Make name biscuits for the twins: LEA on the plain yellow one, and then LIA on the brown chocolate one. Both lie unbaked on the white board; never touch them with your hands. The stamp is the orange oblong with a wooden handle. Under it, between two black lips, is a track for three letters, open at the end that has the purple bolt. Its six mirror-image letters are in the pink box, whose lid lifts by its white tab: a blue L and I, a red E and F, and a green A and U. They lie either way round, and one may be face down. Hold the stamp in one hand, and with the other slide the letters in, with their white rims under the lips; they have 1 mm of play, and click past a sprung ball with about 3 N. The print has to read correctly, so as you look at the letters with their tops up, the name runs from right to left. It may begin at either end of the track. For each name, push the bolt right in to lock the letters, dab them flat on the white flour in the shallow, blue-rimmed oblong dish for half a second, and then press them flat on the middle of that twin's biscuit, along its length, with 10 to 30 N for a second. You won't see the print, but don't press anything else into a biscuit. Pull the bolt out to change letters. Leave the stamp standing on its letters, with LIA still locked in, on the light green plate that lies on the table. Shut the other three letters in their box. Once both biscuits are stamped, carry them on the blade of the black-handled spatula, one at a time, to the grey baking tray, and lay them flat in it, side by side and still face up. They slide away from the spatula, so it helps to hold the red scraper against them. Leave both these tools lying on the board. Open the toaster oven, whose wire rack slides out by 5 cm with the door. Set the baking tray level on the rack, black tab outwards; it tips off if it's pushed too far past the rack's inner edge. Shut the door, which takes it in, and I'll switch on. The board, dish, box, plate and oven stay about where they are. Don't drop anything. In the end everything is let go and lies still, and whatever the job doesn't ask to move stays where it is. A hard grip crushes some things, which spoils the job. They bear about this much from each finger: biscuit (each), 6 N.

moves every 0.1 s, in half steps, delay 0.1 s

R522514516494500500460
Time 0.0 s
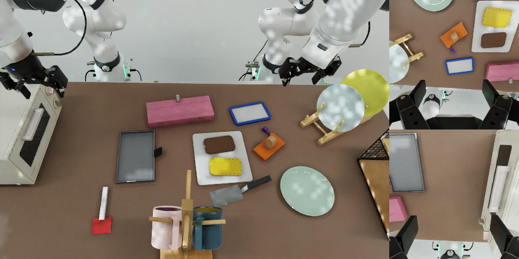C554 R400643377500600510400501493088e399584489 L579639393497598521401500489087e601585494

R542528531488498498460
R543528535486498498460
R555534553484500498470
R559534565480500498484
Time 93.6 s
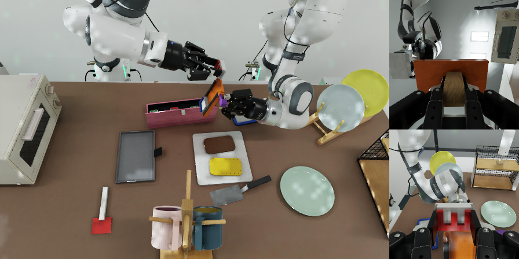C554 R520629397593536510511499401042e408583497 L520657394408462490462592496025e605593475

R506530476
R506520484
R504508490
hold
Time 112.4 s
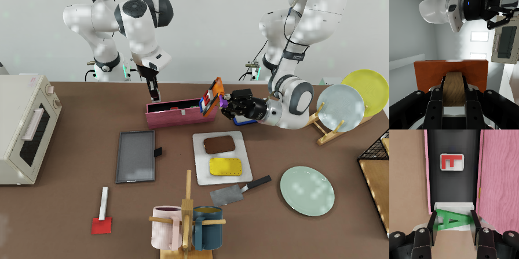C554 R468688428512599502519499402042e410584529 L520657393408462490462592496025e605593475

R573408451511500444490
R575410447511502444490
R581412445511502444490
R583412443513500444490
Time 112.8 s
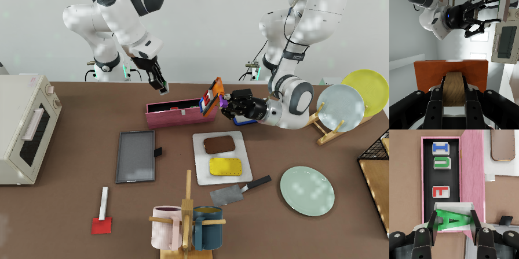C554 R477671422538592504516498401042e406583527 L520657393408462490462592496025e605593475

R583412441513500444490
R583412437511500444490
R583412435511502444490
R581412435511502444490
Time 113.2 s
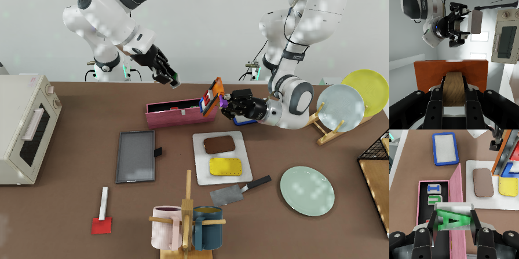C554 R488656415562578507514498401042e404582521 L520657393408462490462592496025e605593475

R581412435511502446490
R579412433509502446490
R579410431509504446490
R579430429509504452490
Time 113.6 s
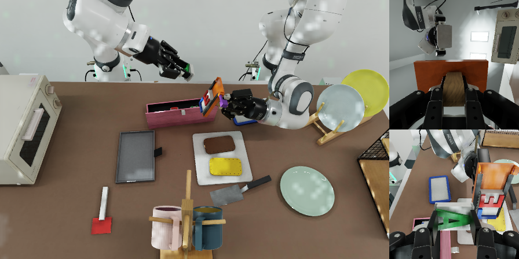C554 R501638407583555509512500401042e404581512 L520657393408462490462592496025e605593475

R577450431507502462490
R571470435506502470490
R559486445504502476490
R553502451502502484490
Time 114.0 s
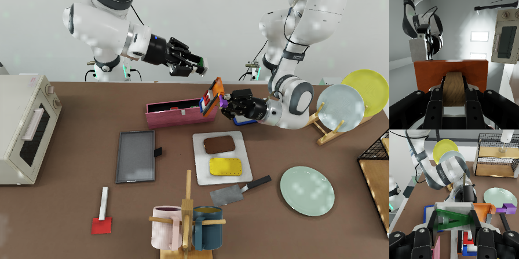C554 R509629402590542510511501401042e405582505 L520657393408462490462592496025e605593475

R547514459500502490490
R543520463500504494490
R541520465500504496490
R537522467500506496490
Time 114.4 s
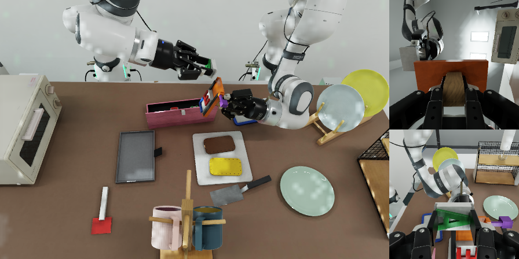C554 R515629399592538512513501401042e406583500 L520657393408462490462592496025e605593475

R533520467500506496490
R531522468500506496490
R531522468500506496490
R529522468500506496490
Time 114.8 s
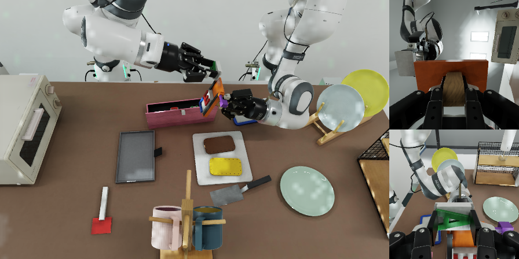C554 R518630398592538513513501401042e407583497 L520657393408462490462592496025e605593475

R524520470500506496490
R518518472500506496490
R514516472500508496490
R512516474500508496490
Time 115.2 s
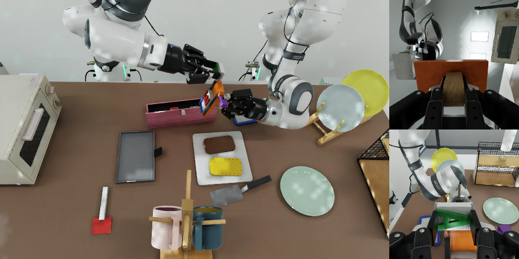C554 R519630397592538513513501401042e408583496 L520657394408462490462592496025e605593475

R512516474500508496490
R512516476500506496490
R510516480
R506512486
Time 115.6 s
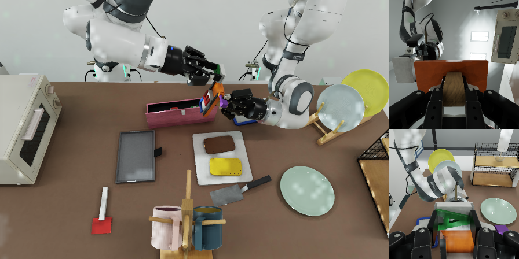C554 R520631396592537511511501401042e408584495 L520657394408462490462592496025e605593475

R504506490
R500498496
R498496500
R498494502
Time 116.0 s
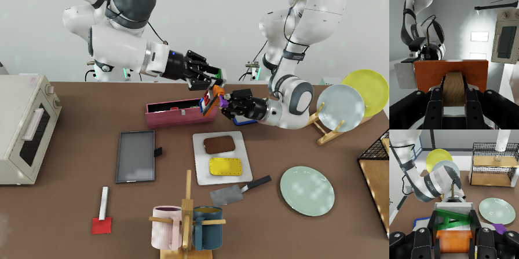C554 R521633394593536510510501401042e409584493 L520657394408462490462592496025e605593475

R498496504
R496498504
R496500504
R496500504
R496500504
R496500504
R496500504
R496500504
R496500504
R496500504
R496500504
R496502504
R498502504
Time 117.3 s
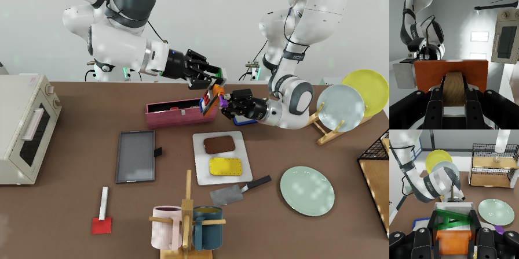C554 R521632394593536510510501401042e409584493 L520657394408462490462592496025e605593475

R498504504
R498504504
R498502502
hold
hold
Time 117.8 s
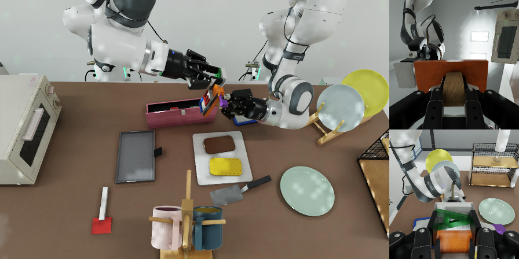C554 R521632394593536510510501401042e409584494 L520657394408462490462592496025e605593475

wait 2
R498508498
R498514496502498500490
R496518496
R498520496
R500522494
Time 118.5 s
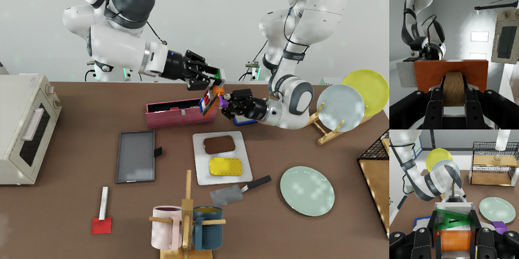C554 R520634394593536510510502401042e408584494 L520657394408462490462592496025e605593475

R502520494
R506518494
R510514494
R512512494
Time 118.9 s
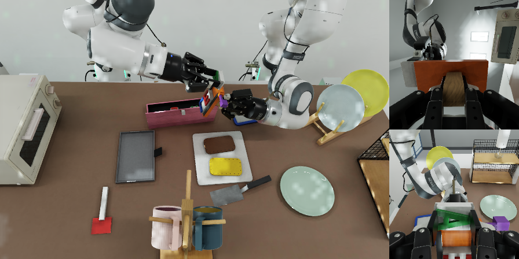C554 R520635394592537510510503401042e408584493 L520657394408462490462592496025e605593475

R512510492
R512510492
R512510492
R512510492
R512510492
R510510494
R510510494
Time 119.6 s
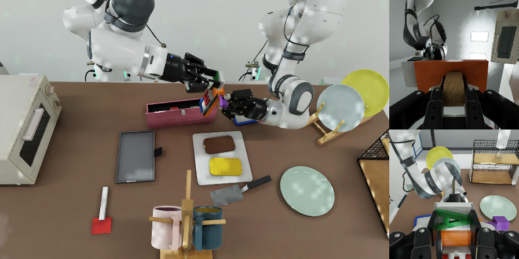C554 R520636394593536511511502401042e409584493 L520657394408462490462592496025e605593475

R510506494
R508500496
R506494496
R504492498
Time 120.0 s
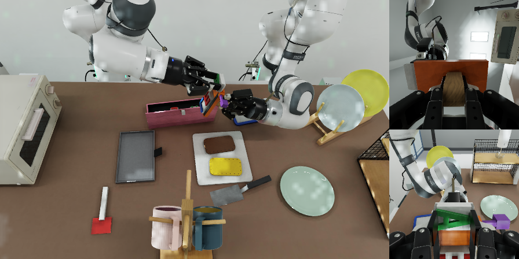C554 R521638394593536511511502401042e409584492 L520657394408462490462592496025e605593475

R504492498
R502494498
hold
hold
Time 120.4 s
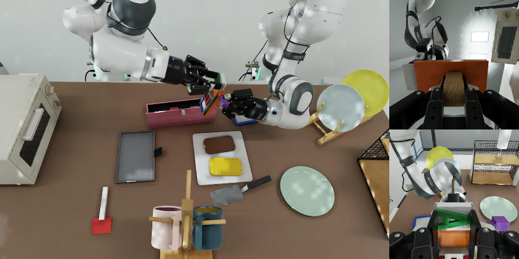C554 R521637394593536511511502401042e409584492 L520657394408462490462592496025e605593475

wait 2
R502506502
R504508502
R500514502
R498518502
R496524502
R492528502
R488534502
R482538504
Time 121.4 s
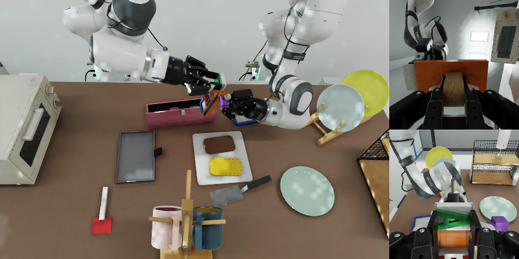C554 R521637393593536511511502401042e409585491 L520657393408462490462593496025e605593475

R478542504 L498496502
R474544506 L498494502
R474546506 L498492504
R474546506 L500492504
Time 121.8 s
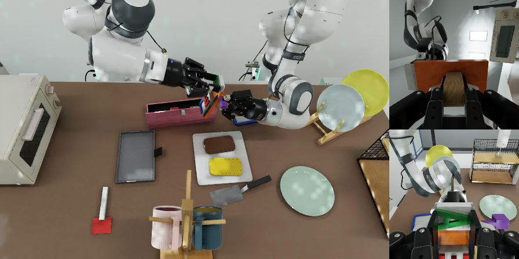C554 R520639393593536511511502401042e409585491 L520658393408463489463593497025e605593475

R478544506 L502494504
R478544504 L502494504
R476548504 L502494502
R476550504 L502494502
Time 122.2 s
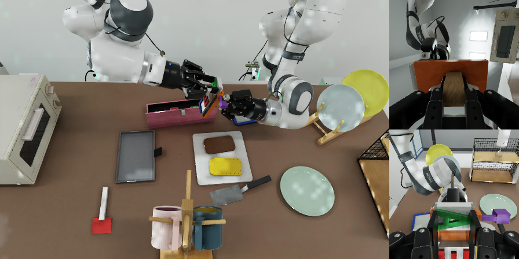C554 R519641393593535511511502401042e409585491 L519657393408463489463593497025e605593475

R478546504 L502496502
R482536502
R484528502
R486526502
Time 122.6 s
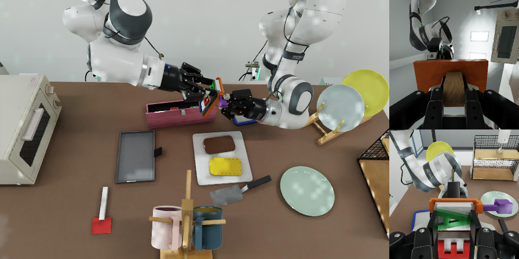C554 R518643393593536511511502401042e409585491 L519657393408462490462592497025e605593475

R486526502
R486526502
R486526502
R486526502
R482530504502500500490
R478536504
R474540504504498500490
R474540504
R476534504
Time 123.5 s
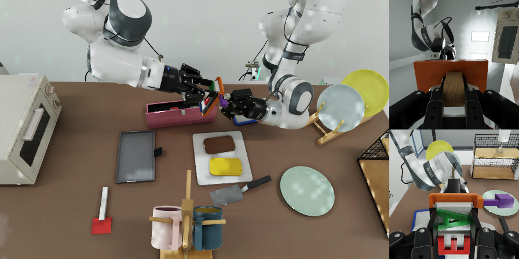C554 R517645393593536512512503401042e409585490 L520656393408461490461592496025e605593475

R480526504 L500506500
R480524504 L502504500
R480524504 L502504500
R480524504 L502504500
R482524504 L502504500
R482524504 L502504500
R482524504
R482522504
R482522504500500502514
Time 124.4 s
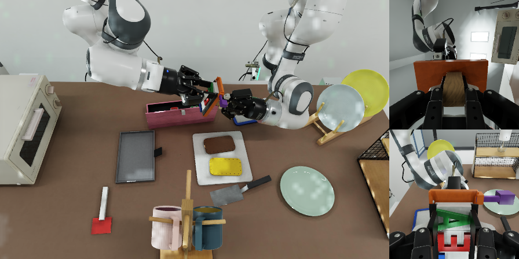C554 R517646393593535513512504401042e409585489 L519657394408462490462592496025e605593475

R482520504500500502508
R482520504500500502508
R482518502
R488502502 L502504498
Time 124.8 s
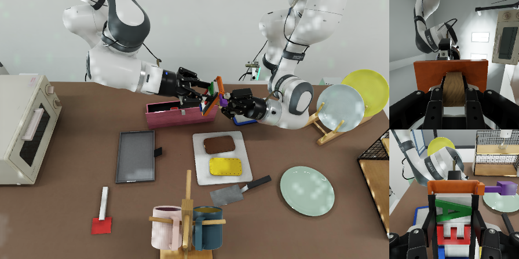C554 R515650394592536513512504401050e409585489 L519656394408461491461592496025e605593475

R496486502 L502504496
R502482504 L502504496
R504480506 L502504498
R504482506 L500504498
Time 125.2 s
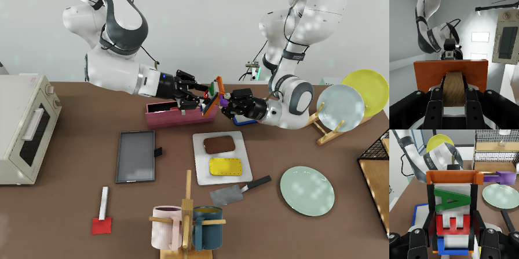C554 R514651393592536513512504401049e408585489 L520656394408461490461592496025e605593475

R504486504 L500504498
R502492502 L498504498
L498504498
R490482484 L498504500
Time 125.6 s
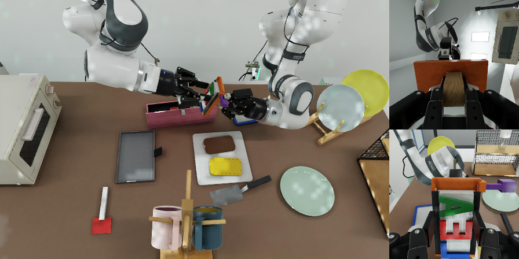C554 R514649394592536513513503401049e408585490 L520656394408461490462592496025e605593475

R482462470
R489460442
R499468418
R512482402
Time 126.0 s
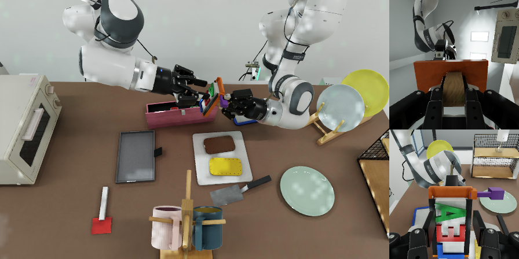C554 R512642389593536511512502401049e408586488 L520657393408462490462592496025e605593475

R524496390
R528506390
R526510398502496500500
R523510410
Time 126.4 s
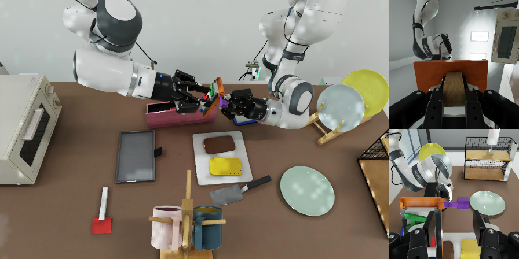C554 R514639378593536511511502401049e409588480 L520657394408462490462592496025e605593475

R517510436
R521512450
R525516462
R526518470
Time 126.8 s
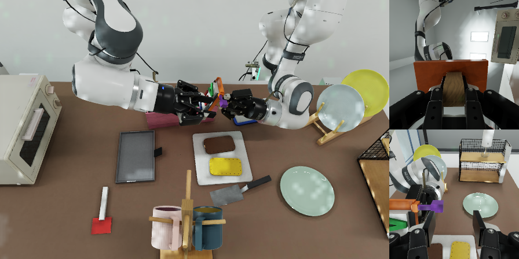C554 R516639369593535512512502401049e411593472 L520657394408462490462592496025e605593475

R530520474
R532520477
R530520476
R530522474
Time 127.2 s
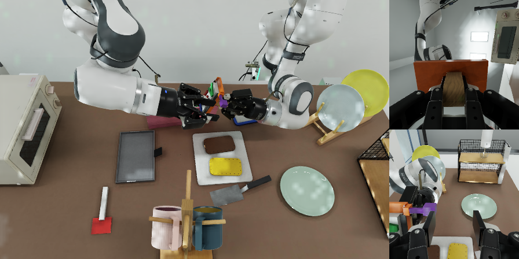C554 R519639367593535513513502401049e412595469 L520657394408462490462592496025e605593475

R530522474
R526522478
R522522482
R518520484
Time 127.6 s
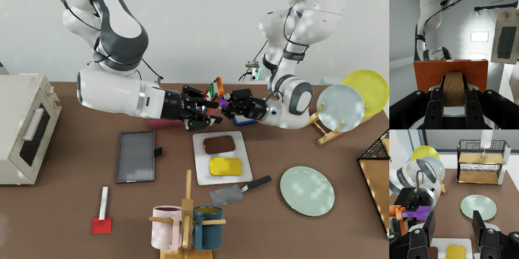C554 R520640366593534513513502401049e413596467 L520657394408462490462592496025e605593475

R516520486
R514518486
R514520488
R514518488
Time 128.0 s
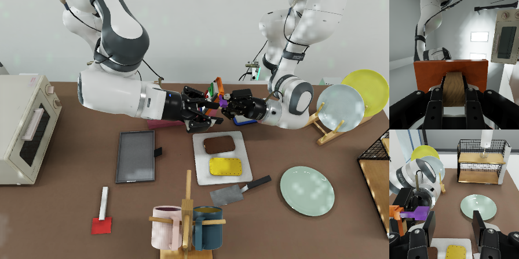C554 R521640365593535513513502401049e413597466 L520657394408462490462592496025e605593475

R510514490
R504508492
R498502494
R496498498
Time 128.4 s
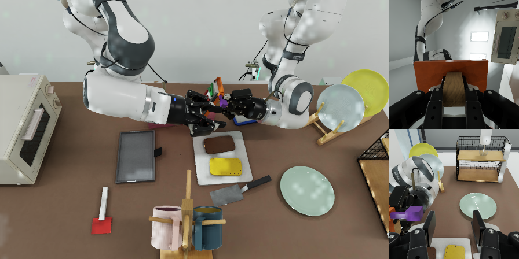C554 R523643364592536513513503401049e414598465 L520657394408462490462592496025e605593475

R496496500
R498496504
R498498506
R498500506
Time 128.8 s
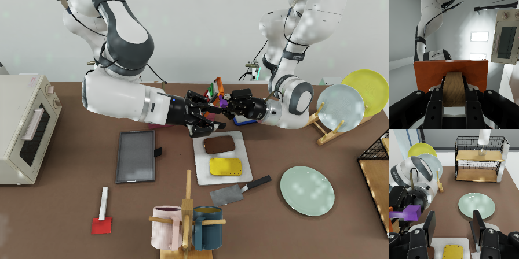C554 R523642363592536513513503401049e414598464 L520657394408462490462592496025e605593475

R498500506
R498500506
R498500506
R496500504
R496500504
R496500504
R498500506
R498500506
R498500506
R498500506
R498502504
R498502504
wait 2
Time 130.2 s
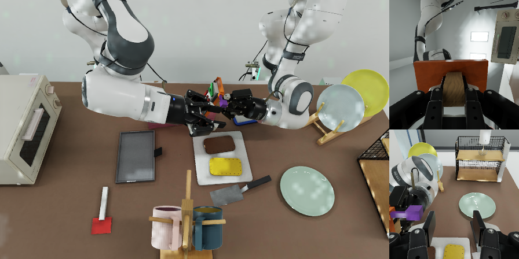C554 R523642364592536513513503401049e414598465 L520657394408462490462592496025e605593475

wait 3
R512504504
R524510508500502500500
R524508508
R520506514
